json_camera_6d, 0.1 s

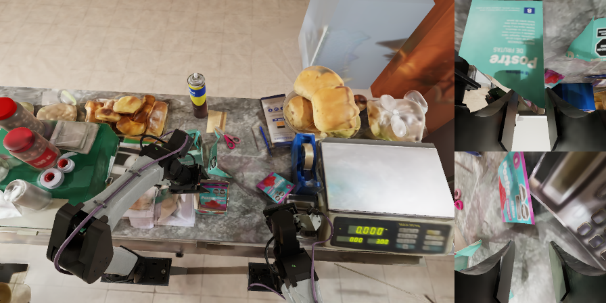R 156 193 851, 19 -44 88, 45 83 32, 42. L -70 111 819, 33 43 84, 7 -90 43, 33. Camera 894, 1 -43 -90
{"right": {"position": [0.156, 0.193, 0.851], "rotation": [0.874, -0.331, -0.357, 0.448, 0.835, 0.321], "gripper": 0.042}, "left": {"position": [-0.070, 0.111, 0.819], "rotation": [-0.940, 0.090, 0.329, 0.065, -0.900, 0.432], "gripper": 0.033}}

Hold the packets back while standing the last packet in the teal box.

{"right": {"position": [0.165, 0.184, 0.853], "rotation": [0.911, -0.170, -0.376, 0.322, 0.864, 0.388], "gripper": 0.042}, "left": {"position": [-0.070, 0.111, 0.819], "rotation": [-0.940, 0.090, 0.329, 0.065, -0.900, 0.432], "gripper": 0.032}}
